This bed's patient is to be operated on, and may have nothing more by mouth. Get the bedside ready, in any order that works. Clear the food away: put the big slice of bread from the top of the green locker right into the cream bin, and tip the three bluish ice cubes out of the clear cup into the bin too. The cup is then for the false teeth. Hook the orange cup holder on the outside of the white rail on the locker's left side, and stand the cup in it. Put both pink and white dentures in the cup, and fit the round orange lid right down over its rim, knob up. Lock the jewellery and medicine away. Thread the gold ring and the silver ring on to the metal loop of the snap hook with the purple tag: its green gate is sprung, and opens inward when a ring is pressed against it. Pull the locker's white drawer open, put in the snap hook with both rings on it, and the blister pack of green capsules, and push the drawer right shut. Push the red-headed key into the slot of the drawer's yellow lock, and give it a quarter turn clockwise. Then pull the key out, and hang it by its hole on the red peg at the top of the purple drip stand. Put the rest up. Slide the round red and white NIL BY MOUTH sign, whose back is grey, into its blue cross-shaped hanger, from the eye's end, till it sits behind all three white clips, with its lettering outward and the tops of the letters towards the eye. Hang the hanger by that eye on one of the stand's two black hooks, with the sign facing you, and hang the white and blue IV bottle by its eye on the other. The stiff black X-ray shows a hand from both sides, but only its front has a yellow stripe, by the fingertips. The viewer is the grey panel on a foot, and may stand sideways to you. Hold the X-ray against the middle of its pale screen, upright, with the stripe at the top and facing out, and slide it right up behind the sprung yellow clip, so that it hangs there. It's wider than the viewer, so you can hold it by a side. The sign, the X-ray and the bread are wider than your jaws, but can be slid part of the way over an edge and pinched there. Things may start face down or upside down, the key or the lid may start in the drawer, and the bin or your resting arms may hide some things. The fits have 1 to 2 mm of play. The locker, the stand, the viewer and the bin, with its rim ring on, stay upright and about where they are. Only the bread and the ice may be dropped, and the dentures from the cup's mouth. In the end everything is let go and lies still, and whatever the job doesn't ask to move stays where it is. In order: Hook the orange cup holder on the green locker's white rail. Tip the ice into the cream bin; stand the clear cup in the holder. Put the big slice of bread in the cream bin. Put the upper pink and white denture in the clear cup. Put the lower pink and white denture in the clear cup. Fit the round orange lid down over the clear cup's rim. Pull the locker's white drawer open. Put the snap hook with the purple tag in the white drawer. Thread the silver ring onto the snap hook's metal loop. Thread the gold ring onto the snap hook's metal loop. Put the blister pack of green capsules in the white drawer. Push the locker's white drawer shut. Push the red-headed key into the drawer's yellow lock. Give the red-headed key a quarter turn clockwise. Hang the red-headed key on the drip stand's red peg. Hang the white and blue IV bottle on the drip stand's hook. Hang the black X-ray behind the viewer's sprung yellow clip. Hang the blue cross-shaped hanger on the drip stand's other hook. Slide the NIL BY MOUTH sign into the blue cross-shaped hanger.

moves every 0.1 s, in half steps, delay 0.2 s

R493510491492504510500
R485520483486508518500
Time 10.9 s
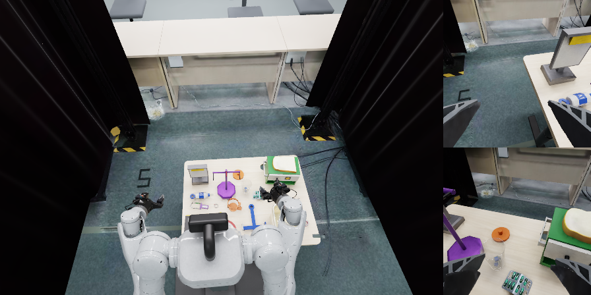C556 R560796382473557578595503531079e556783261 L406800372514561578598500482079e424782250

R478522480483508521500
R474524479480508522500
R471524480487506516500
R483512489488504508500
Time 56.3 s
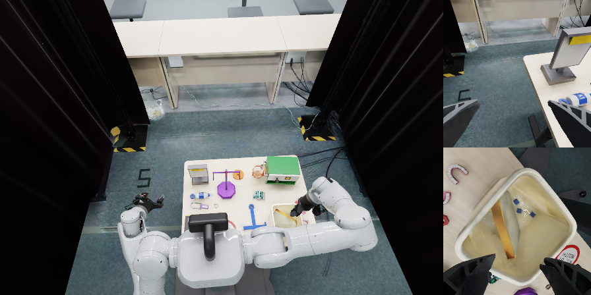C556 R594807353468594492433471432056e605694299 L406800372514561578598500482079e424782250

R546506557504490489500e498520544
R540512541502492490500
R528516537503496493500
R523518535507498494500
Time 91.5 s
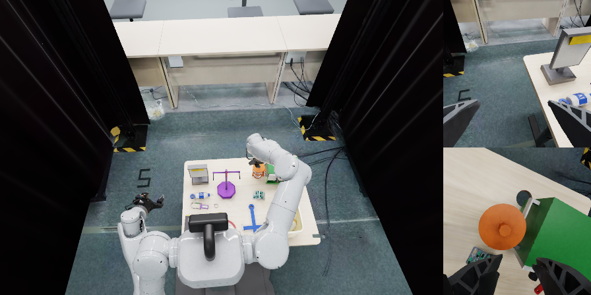C556 R560805417525596514591472529040e569698349 L406800372514561578598500482079e424782250

R565538429532530528500
R556544445527520530500
R546548456522512532500
R534536473516508526500
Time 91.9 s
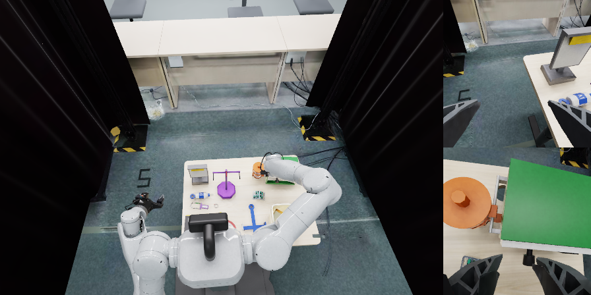C556 R576813403513593535599486500040e592698331 L406800372514561578598500482079e424782250

R523526479508506518500
R511510494505504509500
R507502498
hold
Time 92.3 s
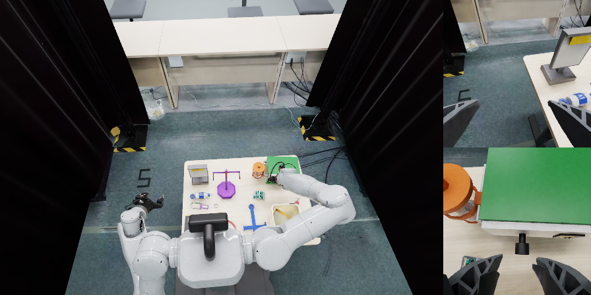C556 R581819398502591542600500495040e601704321 L406800372514561578598500482079e424782250

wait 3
R502522512
R503546525
R503554520
R501550513
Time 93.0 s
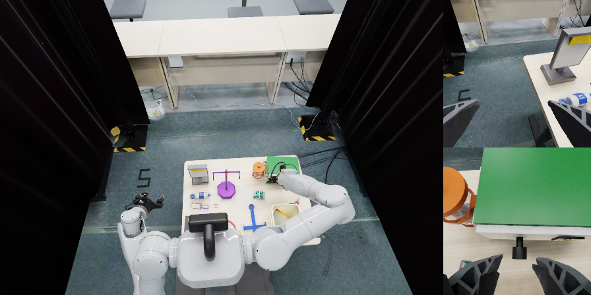C556 R581822402502590543600501494040e600706323 L406800372514561578598500482079e424782250

R502530507
R500512500
hold
hold
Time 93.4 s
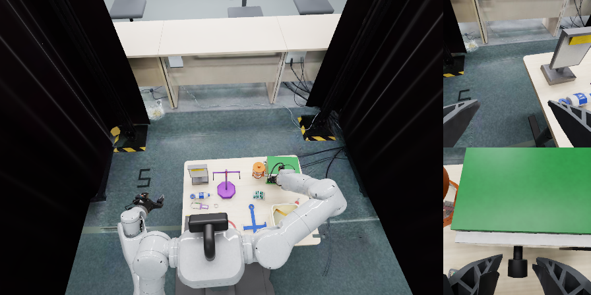C556 R582828404502591542600500495040e597708329 L406800372514561578598500482079e424782250

hold
R497500501500500500460
R498500499500500500460
R500500500500500500475
R500500500498500499481
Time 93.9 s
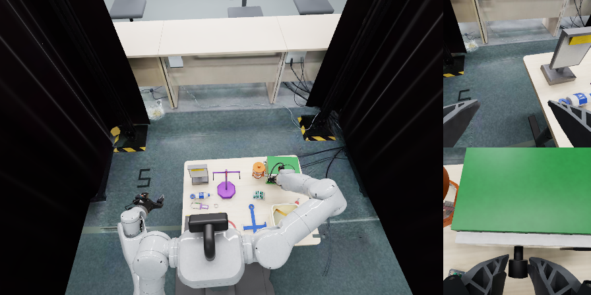C556 R581828404502591542600500495020e597708330 L406800372514561578598500482079e424782250

R500500500498500499481
R500500500500498500481
hold
hold
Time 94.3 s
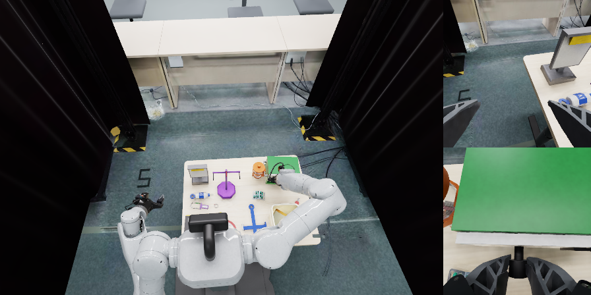C556 R581828404502591542600500495020e597708330 L406800372514561578598500482079e424782250

hold
hold
R499502476
R497502454
R496502434
